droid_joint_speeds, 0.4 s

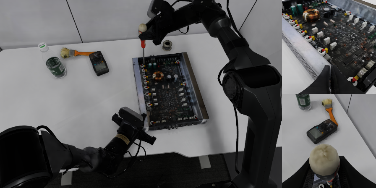R joints 8 130 -120 49 65 -80, 521 -88 228, 27 75 -61, 95 -31 4, 28. L joints -68 120 -44 -37 -50 15, 272 -61 62, 72 -53 -45, -60 -80 0, 0. Camera 16 -33 700, 48 -4 -87, -9 -100 0

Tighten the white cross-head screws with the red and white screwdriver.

[-0.01, 0.08, -0.12, 0.00, 0.11, -0.01, 1.00, 0.00, 0.00, 0.00, -0.01, 0.01, 0.01, 1.00]
